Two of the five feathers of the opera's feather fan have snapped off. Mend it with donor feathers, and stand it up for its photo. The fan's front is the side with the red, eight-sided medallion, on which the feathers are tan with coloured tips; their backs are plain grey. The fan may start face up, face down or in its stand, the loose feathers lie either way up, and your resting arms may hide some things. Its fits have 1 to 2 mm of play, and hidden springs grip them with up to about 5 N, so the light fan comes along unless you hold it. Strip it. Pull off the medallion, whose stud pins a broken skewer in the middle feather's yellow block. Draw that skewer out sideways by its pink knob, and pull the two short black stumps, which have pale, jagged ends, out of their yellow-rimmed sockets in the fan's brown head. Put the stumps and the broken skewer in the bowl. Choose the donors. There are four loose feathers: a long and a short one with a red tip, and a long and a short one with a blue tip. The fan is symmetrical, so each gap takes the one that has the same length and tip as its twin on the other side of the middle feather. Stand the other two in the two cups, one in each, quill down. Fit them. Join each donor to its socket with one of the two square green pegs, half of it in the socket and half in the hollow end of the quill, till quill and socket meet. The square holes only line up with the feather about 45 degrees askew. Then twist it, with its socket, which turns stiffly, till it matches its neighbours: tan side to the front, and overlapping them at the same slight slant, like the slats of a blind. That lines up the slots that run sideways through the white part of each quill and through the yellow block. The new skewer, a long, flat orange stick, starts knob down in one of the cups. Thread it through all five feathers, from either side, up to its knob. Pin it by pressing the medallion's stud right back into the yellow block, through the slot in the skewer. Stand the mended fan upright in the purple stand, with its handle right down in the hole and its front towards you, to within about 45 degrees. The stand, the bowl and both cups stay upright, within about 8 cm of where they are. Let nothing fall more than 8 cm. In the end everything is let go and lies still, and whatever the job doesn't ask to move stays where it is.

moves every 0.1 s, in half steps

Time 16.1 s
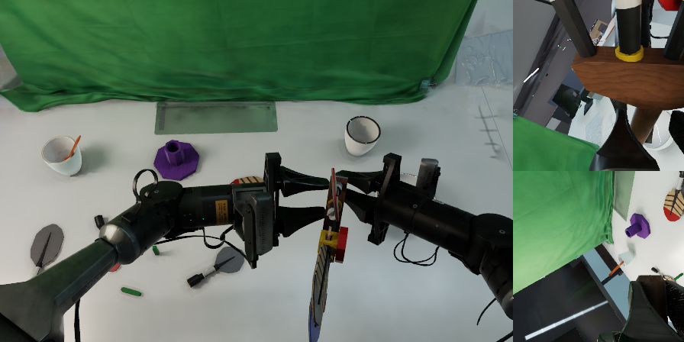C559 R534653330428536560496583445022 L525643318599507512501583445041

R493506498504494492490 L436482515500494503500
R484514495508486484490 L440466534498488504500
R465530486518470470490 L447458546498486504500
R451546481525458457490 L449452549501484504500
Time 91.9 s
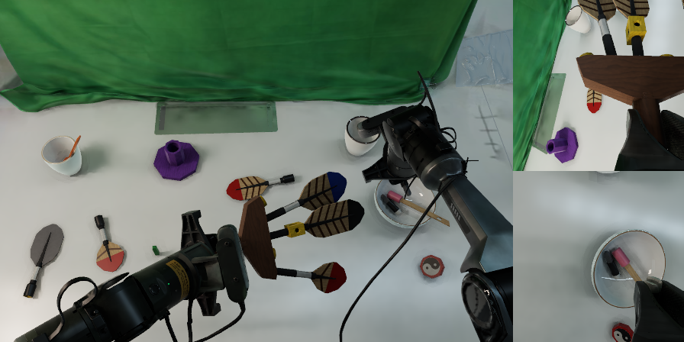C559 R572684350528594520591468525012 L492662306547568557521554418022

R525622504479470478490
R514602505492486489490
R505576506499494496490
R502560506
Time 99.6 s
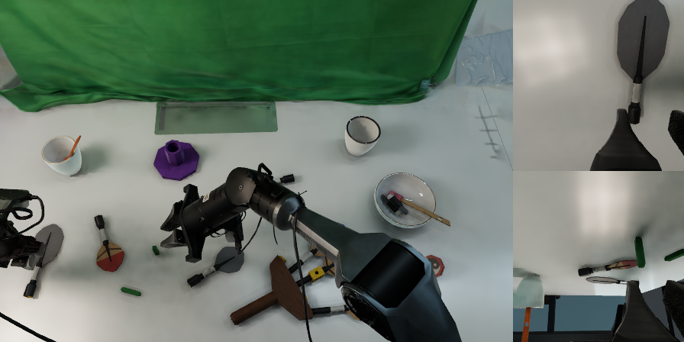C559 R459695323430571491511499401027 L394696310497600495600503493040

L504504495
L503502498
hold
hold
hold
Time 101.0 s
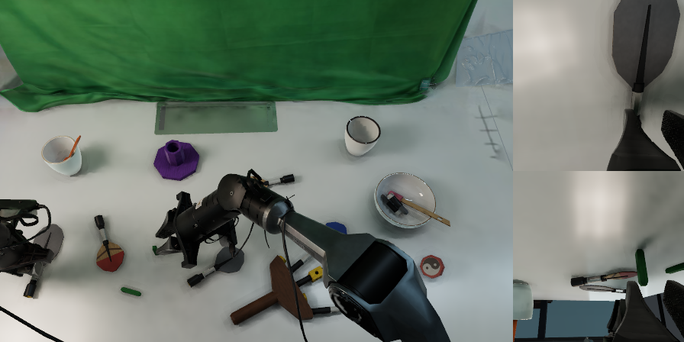C559 R456701321431571488516499401027 L395705309503600492600496494027

R474524495 L498546507
R479516498 L496532505
R488506501 L495516506
R494502505 L496506505
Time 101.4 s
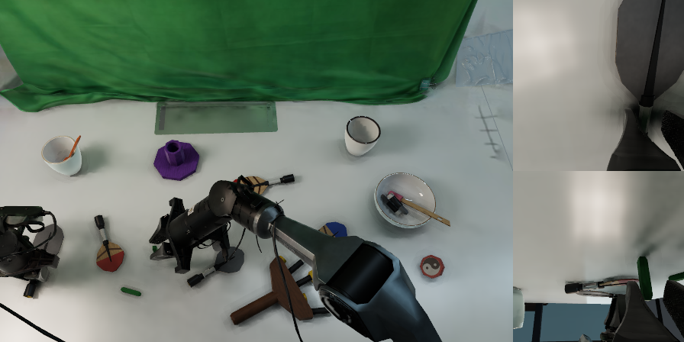C559 R452705320431571487518500402027 L396711309504600493600496494027

R498498504 L496502505
R498498504 L496502505
L496502505
L496500505
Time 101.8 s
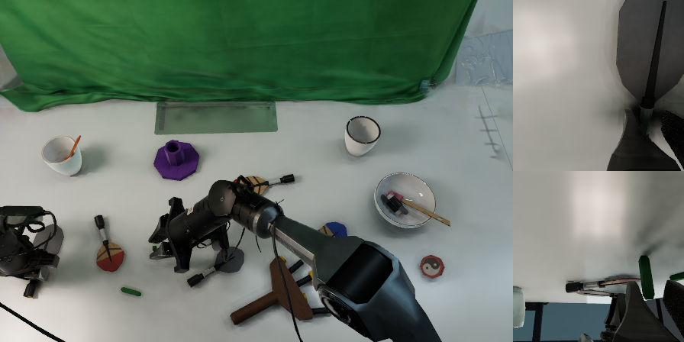C559 R452705320431571488518500402027 L395711310503600494600496494027

hold
hold
hold
hold
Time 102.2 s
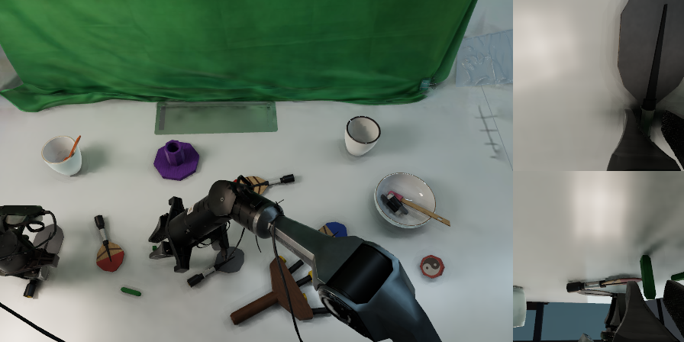C559 R452704320431571488517500402027 L395711310503600494600497494027

hold
R500500500500500500473 L500500500500500500473
R500500500500500500473 L500500500500500500473
R500500500500500500487 L500500500500500500488
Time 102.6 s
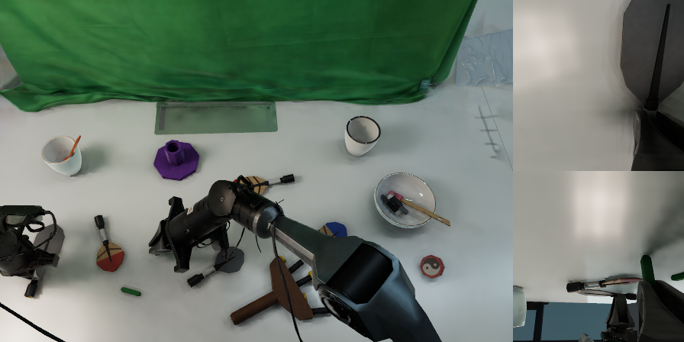C559 R452704320431571488517500402007 L395711310503600494600497494009

R500500500500500500494 L500500500500500500492
R500500500500500500494 L500500500500500500492
R500500500500500500494 L500500500500500500492
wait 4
R502484499 L500484500
R502468499 L502466499
R507442500510492503494 L519440509504492495492
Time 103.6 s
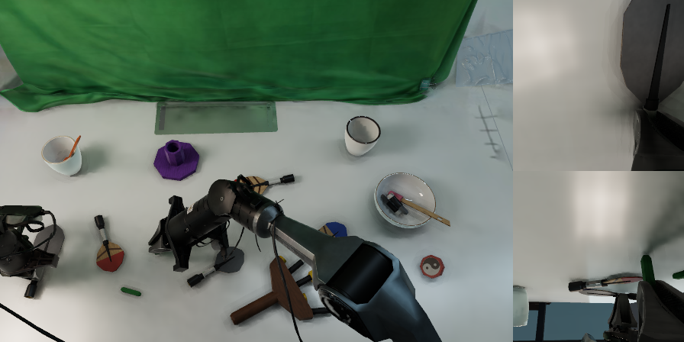C559 R452703321431571489516500401007 L396710310504600494600496495009

R513418501522484506494 L537416523508484491492
R528418501550464511494 L579414544516466478492
R542432504572448514494 L618420560522450469492
R555452507585440512494 L643428566519444459492
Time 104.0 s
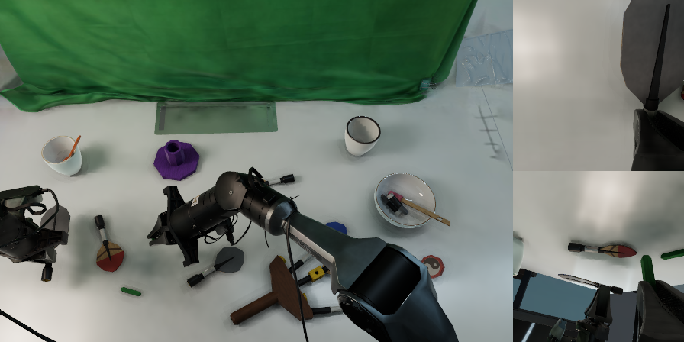C559 R455691320428569492536527411007 L408699316515599504598484514009

R558458515593440511494 L651428570513444453492
R556458516593438509494 L652430572506448451492
R554454513595438507494 L652432572502452452492
R553454511595438505494 L646434584502454452492
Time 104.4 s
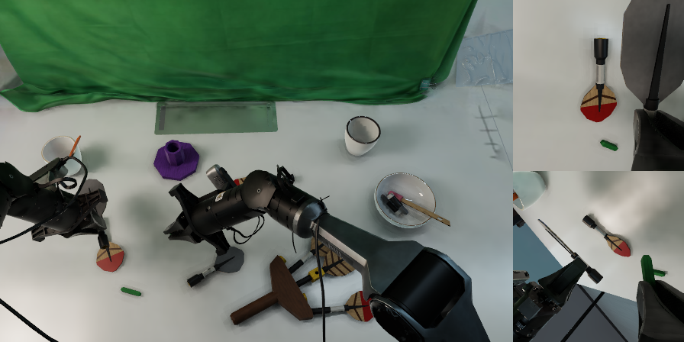C559 R463686322425567499556562446007 L429691326534593514585463537009

R553454508597438503494 L640440593503454453492
R550454508598440502494 L621450594504456458492
R550452508598444502494 L606456594506458464492
R531462519584454500494 L577464575506466471492
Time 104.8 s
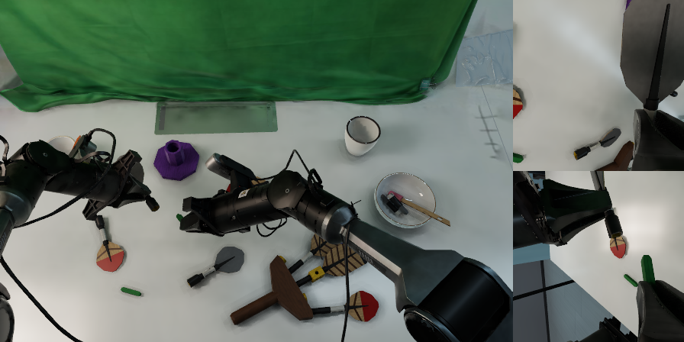C559 R471678323422562507562577513007 L451683342551582527560444557009

R512470531570464501494 L557468557506474478492
R494486536542478499494 L535478534503486488492
R484492539523490501494 L520484520502494493492
R489498528510498500494 L511488512
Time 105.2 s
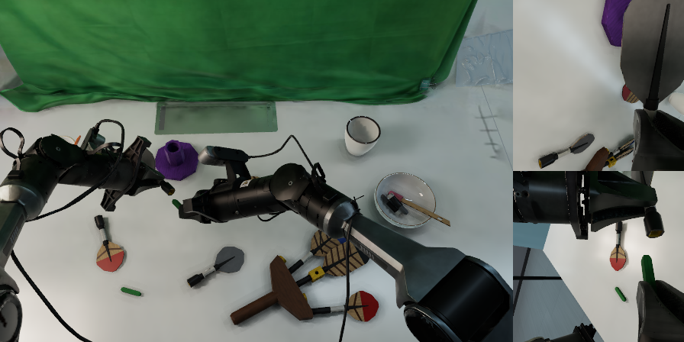C559 R469675328420559511558572537007 L455681347554578532551440562009

R498502514 L509488508
R503502508 L508488507
R505500506 L508488507
R504500505 L508490504
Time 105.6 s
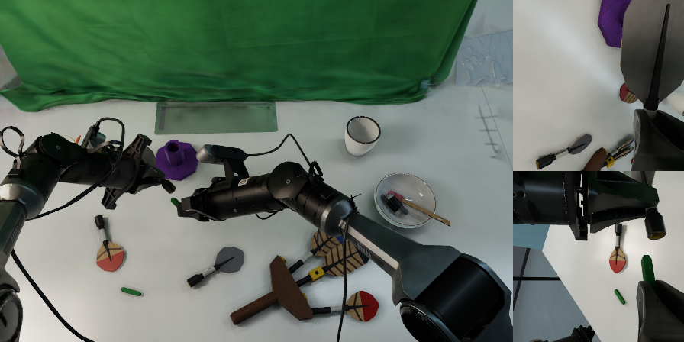C559 R469675328420559511558572538007 L456681348554578532551439561009

R504500505 L507494502
R504500505 L503498500
R504500505
R502500503
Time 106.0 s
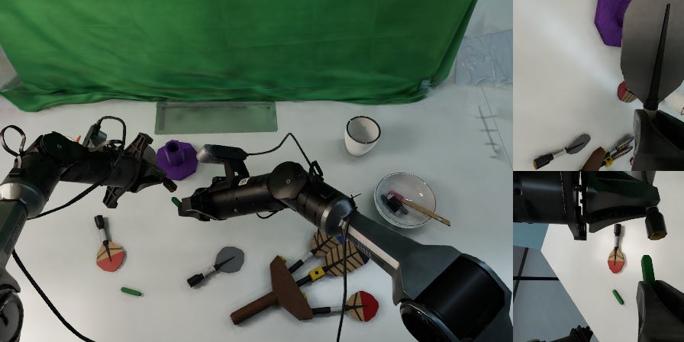C559 R469675329420559512559571539007 L456680348554577533551439561009

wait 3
L501498494
L500498490
L500496480501500502492
L500494473
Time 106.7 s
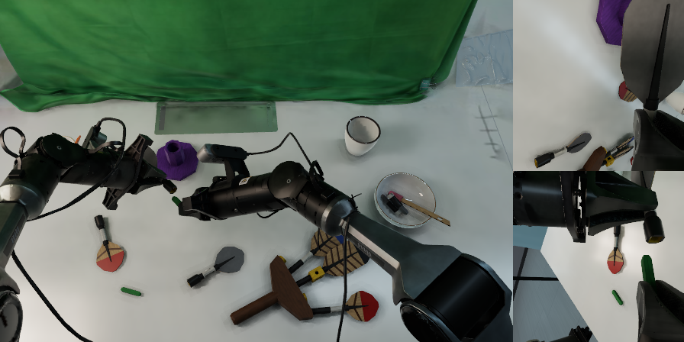C559 R469675329420559512559571539007 L456680347554578532551439561009

L500492473
L499492478
L498494487
L498496491
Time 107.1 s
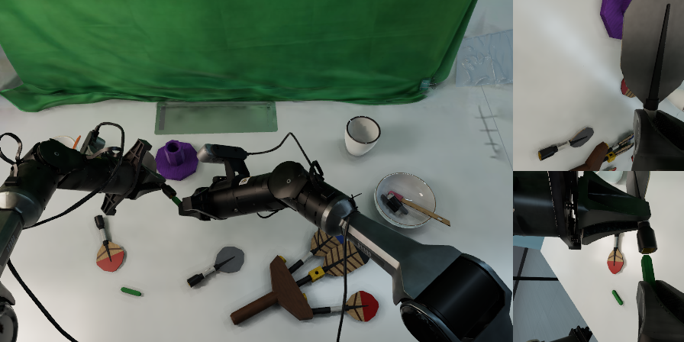C559 R469675329420559512559571539007 L457679344554578532551439561009

L498498494
L498498494
L498496494
L499496496
L499498496
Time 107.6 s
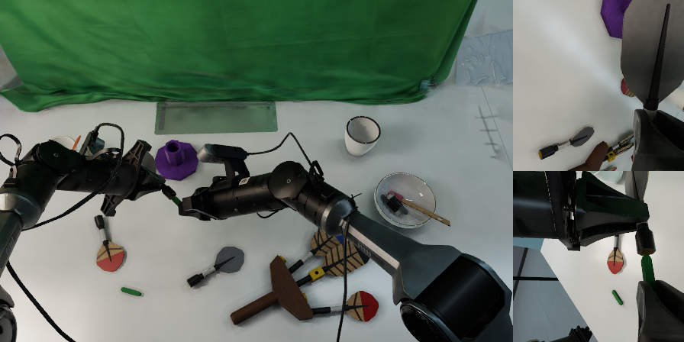C559 R469675329420559512559571539007 L456679344554578533550439561009

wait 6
L502500499
hold
L502498499
hold
L503498498498502501492
L503500498
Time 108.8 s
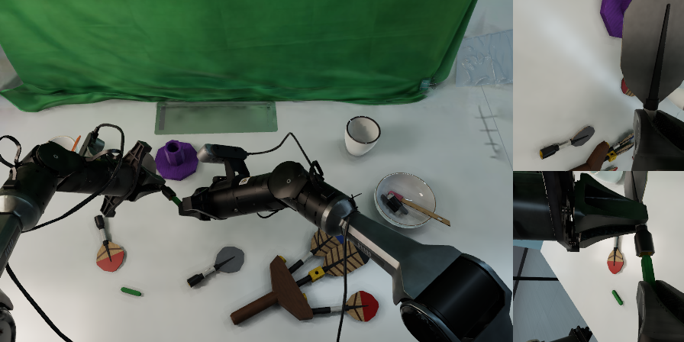C559 R469675329420559512559571539007 L457679343554578533551439561009

L505500496
L505500494497502500492
L505500494
L504500495
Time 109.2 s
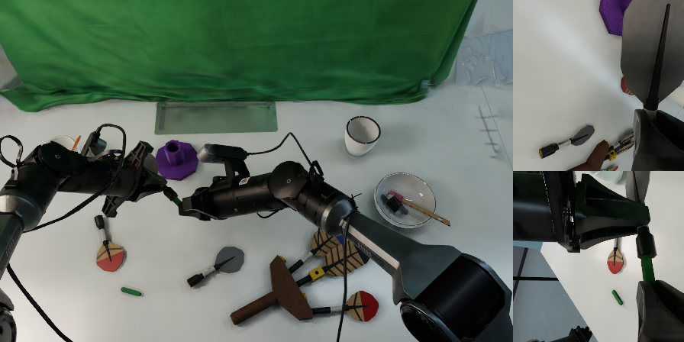C559 R469675329420559512559571539007 L457679343554578533551439560009

L504500495
L501500494
L501500494
L501500494
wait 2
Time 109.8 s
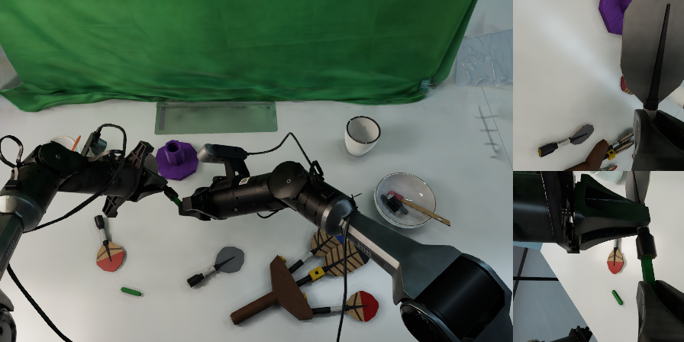C559 R469675329420559512559571539007 L458679343554578533551439561009

hold
hold
hold
hold
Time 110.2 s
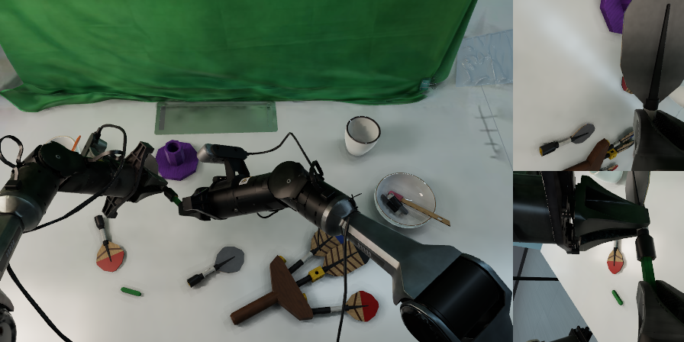C559 R469675329420559512559571539007 L458679342554578532551439561009

hold
L503500498
L507498492
L508498491
L509500488
L511500487
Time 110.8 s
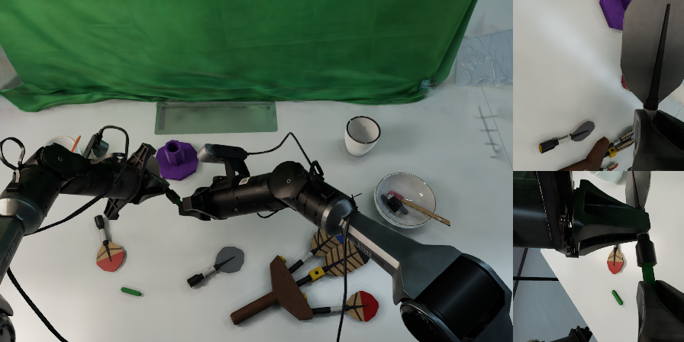C559 R469675329420559512559571539007 L459678341554578532551439561009

L509500488
L511498487
L514498482
L516498481
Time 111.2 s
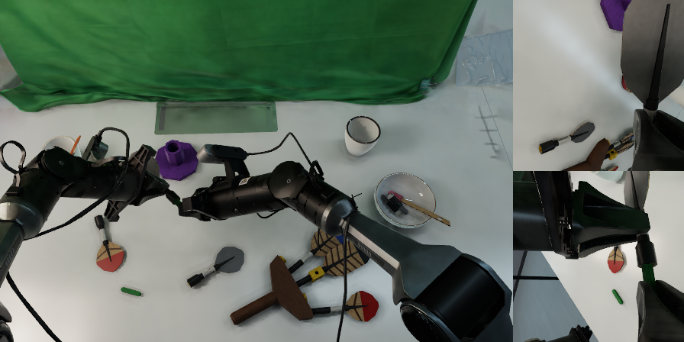C559 R469675329420559512558571539007 L459678341552578534551439561009

L519498479
L522498476
L522498476
L517498483
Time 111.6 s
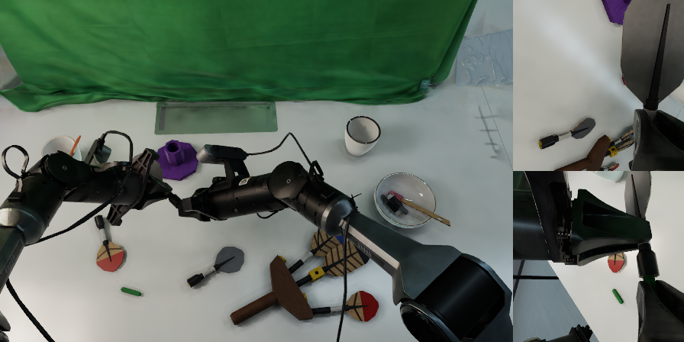C559 R469675328420559511558571539007 L460678339552578534552439560009

L512500489
L512500489
L512500489
L512500489
L510500490
L510500490
L510500490
R501500504500500500516 L510500490
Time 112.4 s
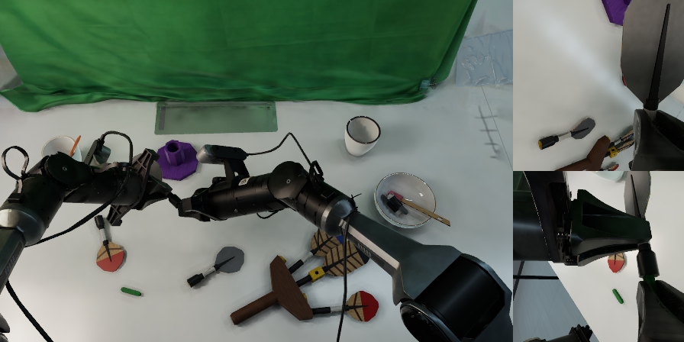C559 R469675328420559511558571539009 L460678339552578534551439560009

R500500503500500500516 L510500490
R500500503500500500511 L508500491
hold
R498500491 L488500514503492500492
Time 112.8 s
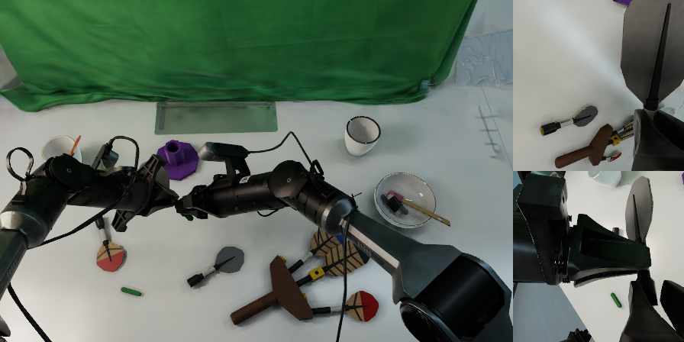C559 R469675330420559514559571539021 L464678335555578529553440560009

R498500491 L487500517503492500492
R498500491 L486500515503494500492
R500500493 L489500513503496500492
R506498488 L493500510
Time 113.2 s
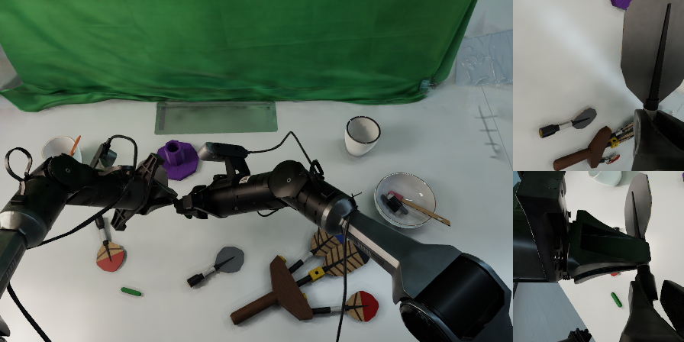C559 R469675330420559513559571539021 L463678336555578531552440561009

R514494482 L496500508
R530488470 L496500505
R543482461 L498500504
R552470459 L500500503505506504492
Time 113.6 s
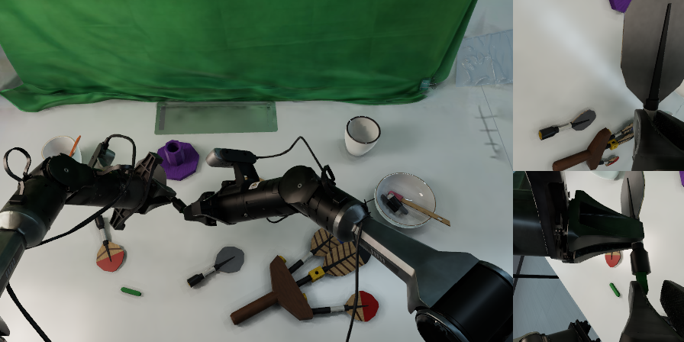C559 R474674326421560512560570539021 L462678336554578531552440561009

R556458461 L503498500512516506492
R564434483499498506500 L506496495522532513492
R570418504500496507500 L508494491531546519492
R578410512500496507500 L511490487542562526492
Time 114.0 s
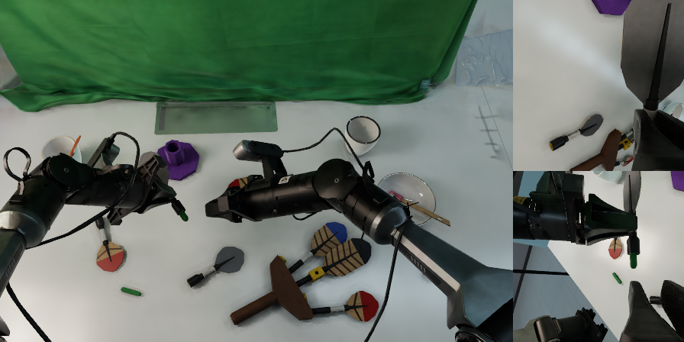C559 R485663324419558512557572539021 L462677337554578531565437543009

R581404512502496506500 L512486486548574532492
R581408505502496503500 L514482482554582533492
R580414498504496502500 L517480480555586534492
R555440494 L519478479558588535492
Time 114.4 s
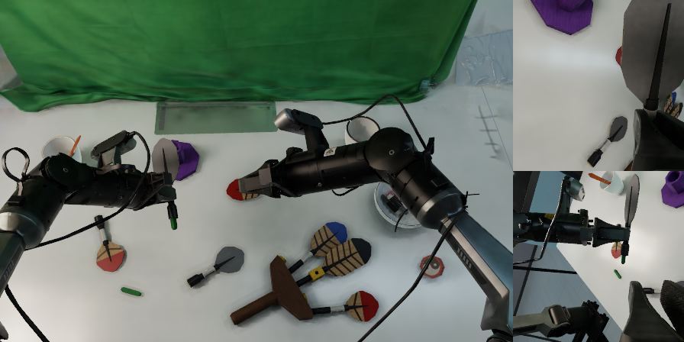C559 R498649327418556512555573540021 L463676336554578531583445494009

R528464494 L522478479558588535492
R499488496 L519478479559588536492
R486502498 L519478479559588536492
R486504498 L519478479559588536492
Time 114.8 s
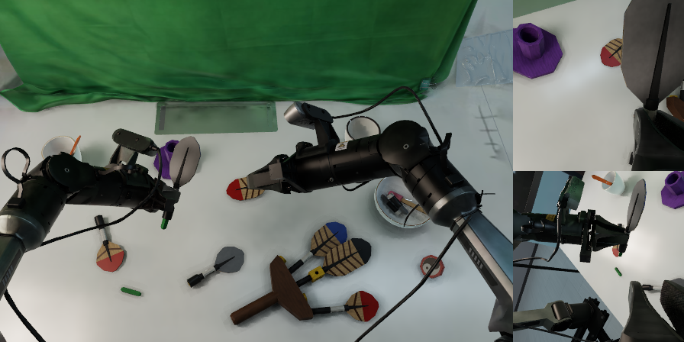C559 R500647327418556511555573541021 L466673334554578531576470442009

R489504498 L517478480560588535492
R493502500 L517478480560588535492
R494500502 L519478479560586535492
R494500502 L519478479552578531492
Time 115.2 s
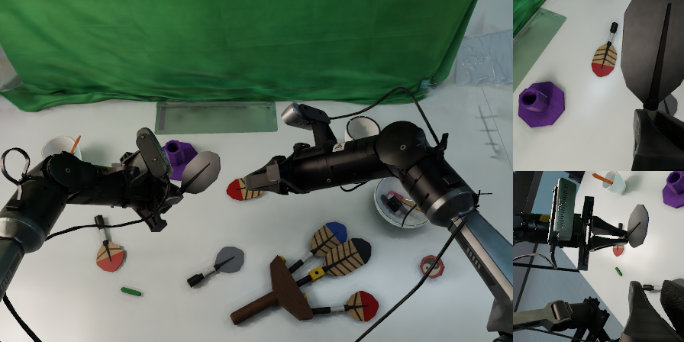C559 R499647326418556511555573541021 L468670333554578531542507410009

R496500501 L516480478547570527492
L513484481535554521492
L511488482526540515492
L509492486514524509492
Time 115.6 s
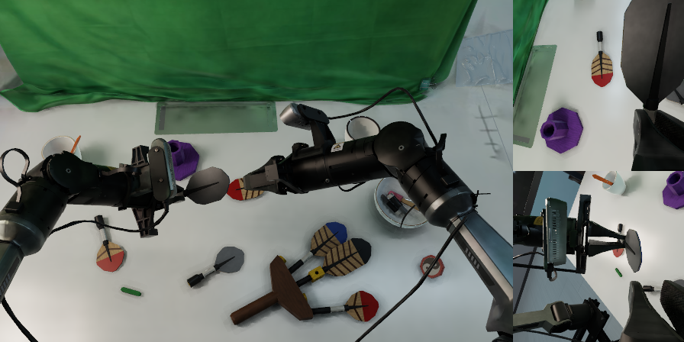C559 R499647327418556511555573541021 L469669332555577532515528405009

L508492487506516505492
L506494488502510503492
L506496488502508503492
L506496488500506503492
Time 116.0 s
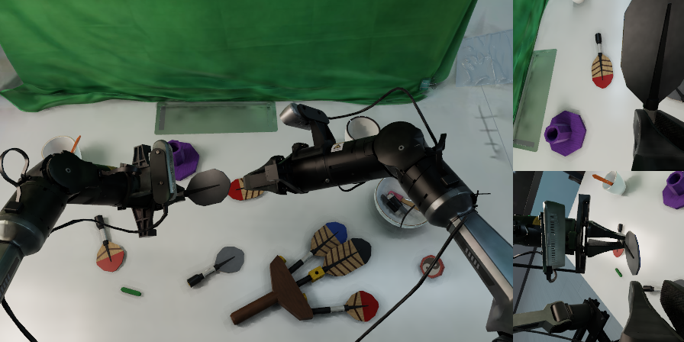C559 R499647327418556511555573541021 L469668332555577532512530405009

L506496488500506503492
L505496489
L502498493
L502498496
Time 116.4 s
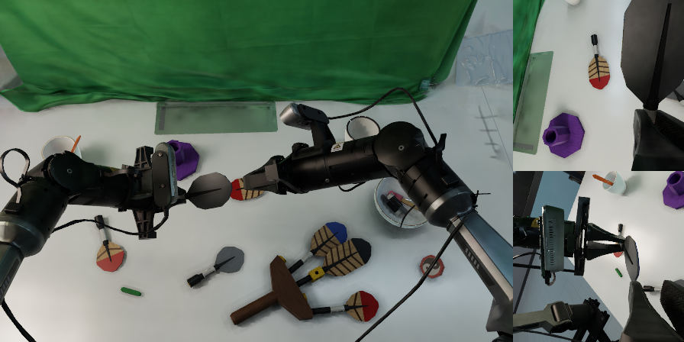C559 R499647327418556511555573541021 L470668330555578530509530405009

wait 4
R493506500
R484510502502498499500
R472520503
R464526504
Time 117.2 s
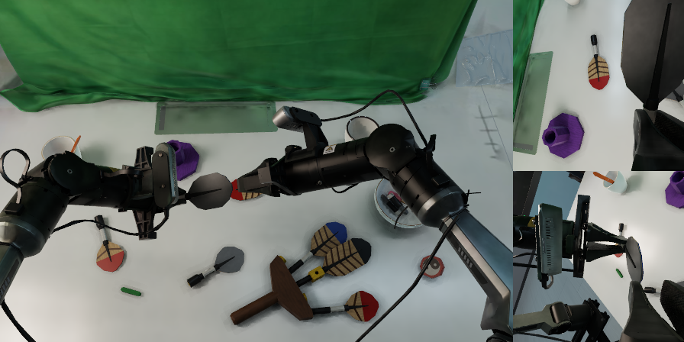C559 R496649327418556510555572542021 L470668330555578530509530405009

R459528508
R457528509
R466520508
R476512508
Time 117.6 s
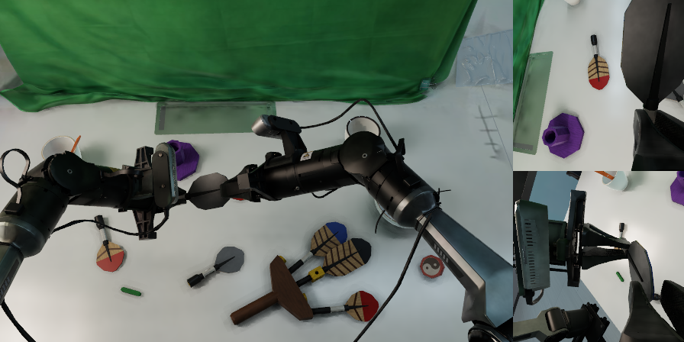C559 R489654327418556510555572542021 L470668330555578530509530405009

R488502507
R495496504
R498494504
R500494503
R500494503
R500496503
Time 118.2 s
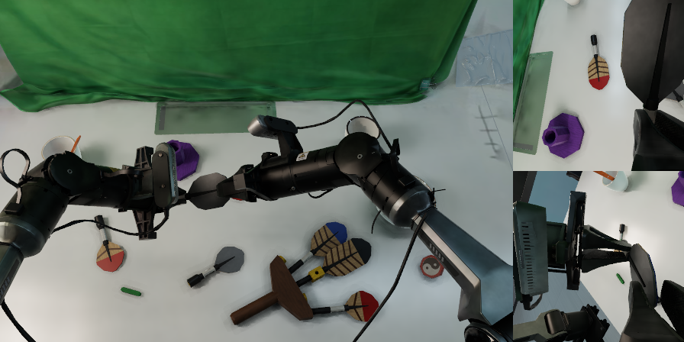C559 R488655327418556510555572542021 L470668330555578530509530405009

R500496503
hold
hold
hold
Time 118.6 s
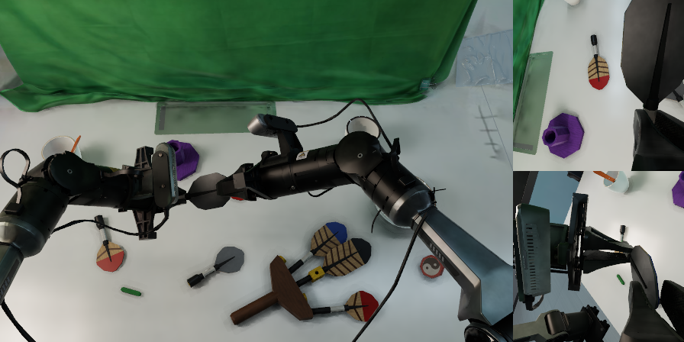C559 R488654328418556511555572542021 L470668330555578530509530405009

hold
R500502500502498499478
R500502500502498499478
R500502500500498500492
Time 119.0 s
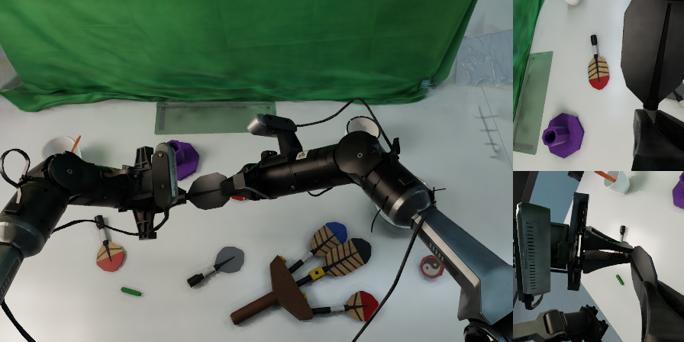C559 R488654328418556511554572544002 L470668330555578530509530405009

hold
hold
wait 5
L500500500502500499537
L500500500502500499537
